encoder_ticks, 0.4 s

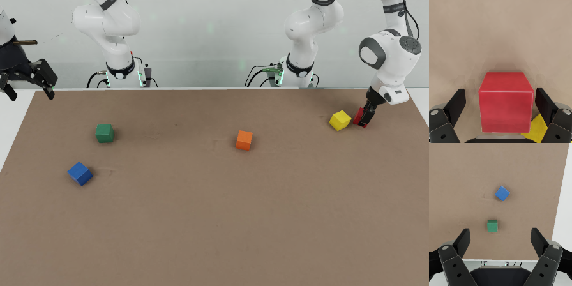R joints -6 -3 0 -93 1 91 -5, 542 -456 366, 2 2 -100, -1 -100 -2, 87. L joints 20 -16 4 -159 2 145 -33, 330 588 20, -1 1 -100, 86 -51 -2, 88. Camera 1065 -45 893, -58 4 -81, 4 100 2
1978,2011,2044,987,2057,3088,1987,87,2271,1869,2098,235,2075,3700,1668,88

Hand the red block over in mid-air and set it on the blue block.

1978,2011,2044,987,2057,3088,1987,87,2268,1869,2102,235,2069,3700,1673,29
